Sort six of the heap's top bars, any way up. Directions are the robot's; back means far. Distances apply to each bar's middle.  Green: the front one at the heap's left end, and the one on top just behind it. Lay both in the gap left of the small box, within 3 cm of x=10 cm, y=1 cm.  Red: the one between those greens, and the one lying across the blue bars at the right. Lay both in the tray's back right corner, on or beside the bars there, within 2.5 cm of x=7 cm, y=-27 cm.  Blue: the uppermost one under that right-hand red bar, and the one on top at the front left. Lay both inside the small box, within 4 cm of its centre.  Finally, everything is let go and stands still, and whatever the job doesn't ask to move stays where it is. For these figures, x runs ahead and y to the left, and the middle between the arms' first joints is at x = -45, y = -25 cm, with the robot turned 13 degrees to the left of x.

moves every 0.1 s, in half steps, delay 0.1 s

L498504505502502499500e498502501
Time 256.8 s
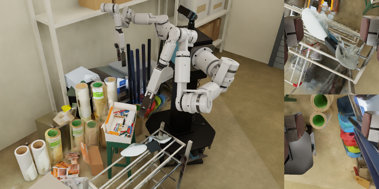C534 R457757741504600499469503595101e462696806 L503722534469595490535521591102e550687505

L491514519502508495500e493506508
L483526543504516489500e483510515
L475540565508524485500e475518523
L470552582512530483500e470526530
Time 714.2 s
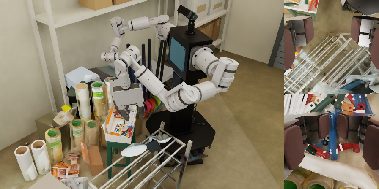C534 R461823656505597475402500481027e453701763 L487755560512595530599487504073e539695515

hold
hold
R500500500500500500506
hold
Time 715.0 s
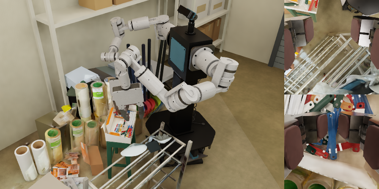C534 R461823656505597476402500481025e453701763 L487755560512595530599487504071e539695515

R500500500500500500507
hold
hold
hold
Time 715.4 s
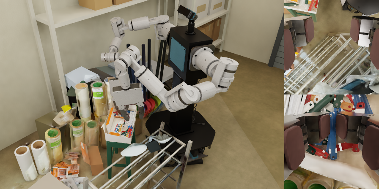C534 R461823656505597476402500481026e453701763 L487755560512595530599487504070e539695515

hold
hold
R500500500500500500505
hold
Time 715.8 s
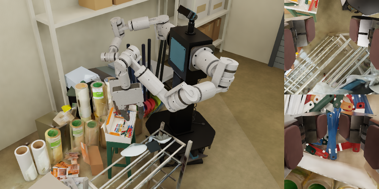C534 R461823656505597476402500481030e453701763 L487755560512595530599487504070e539695515

hold
R500500500500500500505
hold
hold
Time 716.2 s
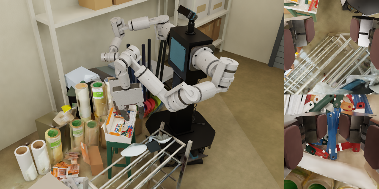C534 R461823656505597476402500481027e453701763 L487755560512595530599487504072e539695515

hold
hold
hold
hold
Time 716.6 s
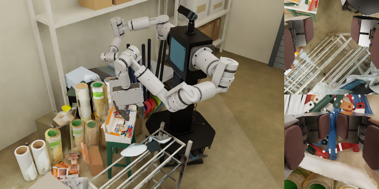C534 R461823656505597476402500481024e453701763 L487755560512595530599487504073e539695515

hold
hold
hold
R500500500500500500506
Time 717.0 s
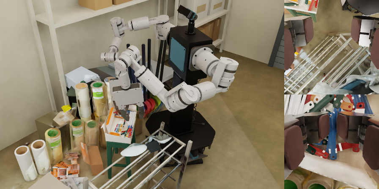C534 R461823656505597476402500481027e453701763 L487755560512595530599487504073e539695515

hold
hold
R502500499500500500505
hold
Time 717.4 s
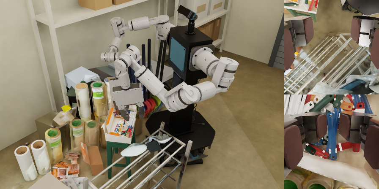C534 R461823656505597476402500481028e453701763 L487755560512595530599487504071e539695515

hold
R500500500500500500506
hold
hold
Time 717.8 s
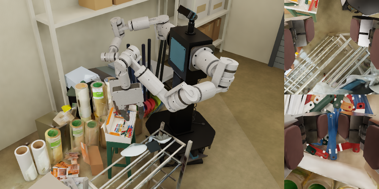C534 R461823656505597476402500481024e453701762 L487755560512595530599487504070e539695515

R500500500500500500507
hold
hold
R498500501500500500507
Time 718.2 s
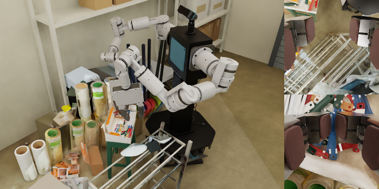C534 R461823656505597476402500481026e453701762 L487755560512595530599487504070e539695515

hold
hold
R500500500500500500506
hold
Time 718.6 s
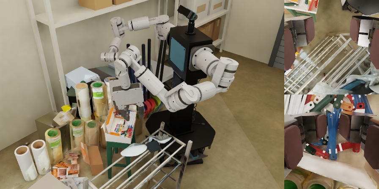C534 R461823656505597476402500481030e453701762 L487755560512595530599487504072e539695515

hold
R499500498500500500506
hold
hold
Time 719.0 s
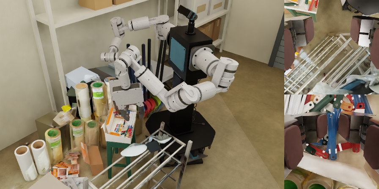C534 R461823656505597476402500481025e453701762 L487755560512595530599487504072e539695515

R500500500500500500505
hold
hold
R500500500500500500505
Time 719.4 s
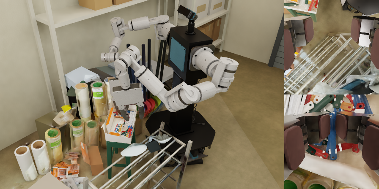C534 R461823656505597476402500481025e453701762 L487755560512595530599487504073e539695515

hold
hold
hold
R500500500500500500505
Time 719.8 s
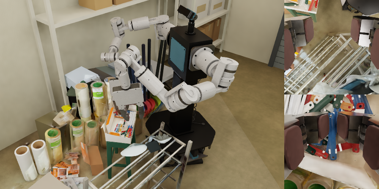C534 R461823656505597476402500481027e453701762 L487755560512595530599487504071e539695515

hold
hold
R500500500500500500506
hold
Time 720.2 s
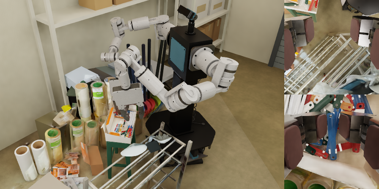C534 R461823656505597476402500481029e453701762 L487755560512595530599487504070e539695515

hold
R500500500500500500507
hold
hold
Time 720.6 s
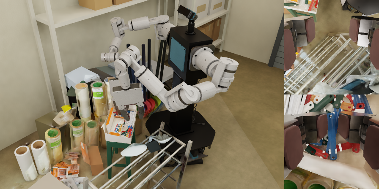C534 R461823656505597476402500481025e453701762 L487755560512595530599487504070e539695515

R500500500500500500506
hold
hold
R500500500500500500505
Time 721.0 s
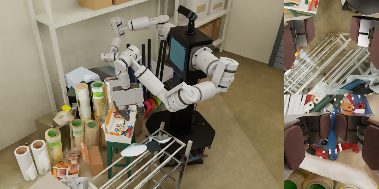C534 R461823656505597476402500481025e453701762 L487755560512595530599487504071e539695515

hold
hold
R500502500500500500507
R500504500500500500506
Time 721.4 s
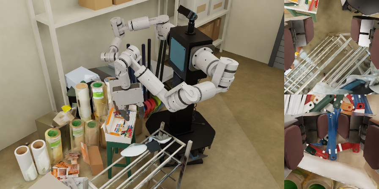C534 R461823656505597476402500481029e453701762 L487755560512595530599487504073e539695515

R503504501
R503504501500500500505
R502506499
R500504500
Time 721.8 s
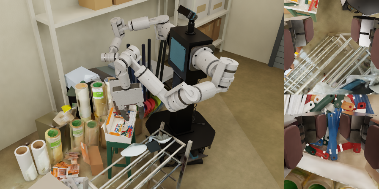C534 R461824656505597476402500481028e453701762 L487755560512595530599487504073e539695515

R500502500500500500506
hold
hold
R501502502500500500506
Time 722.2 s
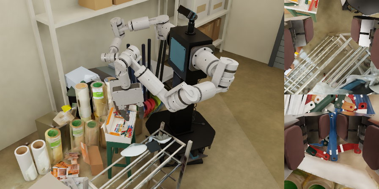C534 R461824656505597476402500481028e453702762 L487755560512595530599487504071e539695515

hold
hold
R500500500500500500505
hold
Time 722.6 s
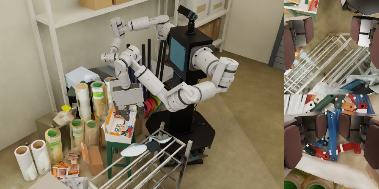C534 R461824656505597476402500481030e453702762 L487755560512595530599487504070e539695515

L500500500500500500505
hold
hold
hold
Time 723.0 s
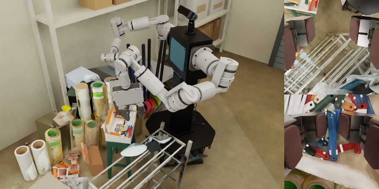C534 R461824656505597476402500481031e453702762 L487755560512595530599487504070e539695515

hold
hold
hold
hold
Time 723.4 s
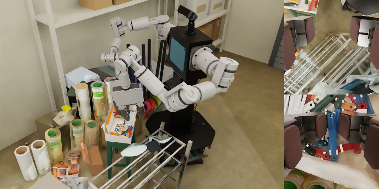C534 R461824656505597476402500481031e453702762 L487755560512595530599487504071e539695515

hold
hold
hold
hold
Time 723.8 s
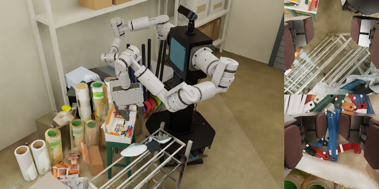C534 R461824656505597476402500481030e453702762 L487755560512595530599487504073e539695515

hold
hold
hold
hold
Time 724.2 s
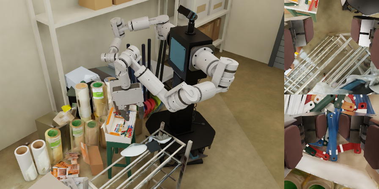C534 R461824656505597476402500481030e453702762 L487755560512595530599487504073e539695515

hold
hold
hold
hold
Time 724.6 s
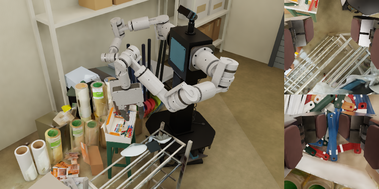C534 R461824656505597476402500481030e453702762 L487755560512595530599487504071e539695515

hold
hold
hold
hold
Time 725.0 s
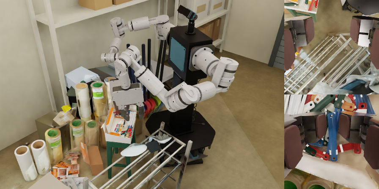C534 R461824656505597476402500481030e453702762 L487755560512595530599487504070e539695515

hold
hold
hold
hold
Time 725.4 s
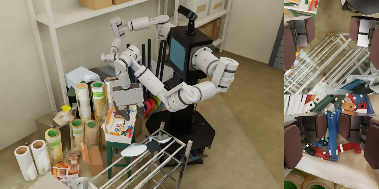C534 R461824656505597476402500481030e453702762 L487755560512595530599487504070e539695515

hold
hold
hold
hold
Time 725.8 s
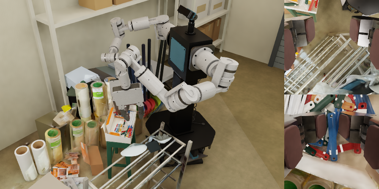C534 R461824656505597476402500481030e453702762 L487755560512595530599487504071e539695515

hold
hold
hold
hold
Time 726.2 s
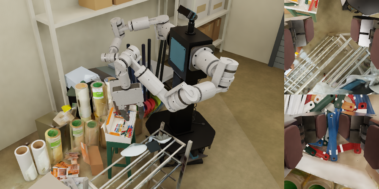C534 R461824656505597476402500481030e453702762 L487755560512595530599487504073e539695515

hold
hold
hold
hold
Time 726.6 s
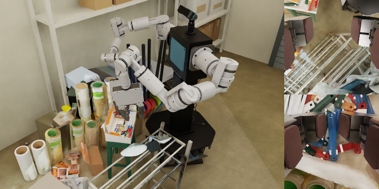C534 R461824656505597476402500481030e453702762 L487755560512595530599487504073e539695515

hold
hold
hold
hold
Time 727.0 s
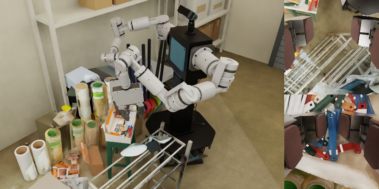C534 R461824656505597476402500481030e453702762 L487755560512595530599487504071e539695515

hold
hold
hold
hold
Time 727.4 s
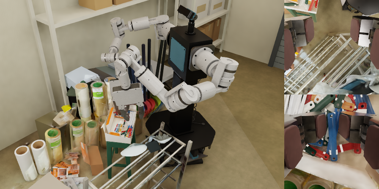C534 R461824656505597476402500481030e453702762 L487755560512595530599487504070e539695515

hold
hold
hold
hold
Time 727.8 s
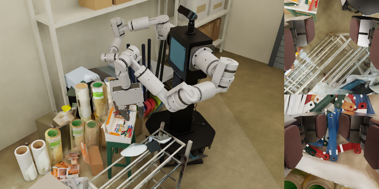C534 R461824656505597476402500481030e453702762 L487755560512595530599487504070e539695515

R500502500500500500495
R500504500500500500495
hold
hold
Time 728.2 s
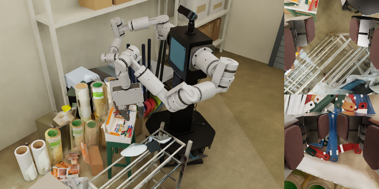C534 R462824656505597476402500481023e453702762 L487755560512595530599487504071e539695515

hold
hold
hold
hold
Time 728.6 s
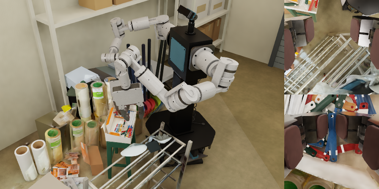C534 R462824656505597476402500481023e453702762 L487755560512595530599487504072e539695515

hold
hold
hold
hold
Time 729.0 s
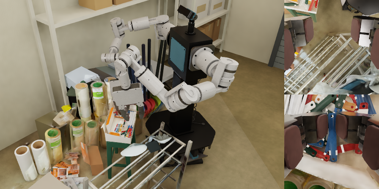C534 R462824656505597476402500481023e453702762 L487755560512595530599487504073e539695515

hold
hold
hold
hold
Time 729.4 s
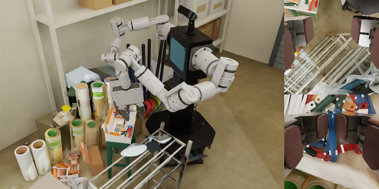C534 R462824656505597476402500481023e453702762 L487755560512595530599487504072e539695515

hold
hold
hold
hold
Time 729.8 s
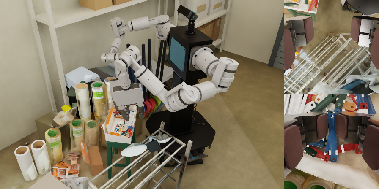C534 R462824656505597476402500481023e453702762 L487755560512595530599487504070e539695515

hold
hold
hold
hold
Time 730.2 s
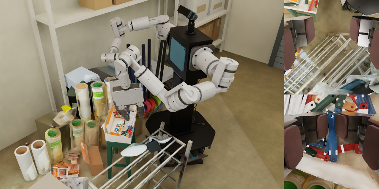C534 R462824656505597476402500481023e453702762 L487755560512595530599487504069e539695515

hold
hold
hold
hold
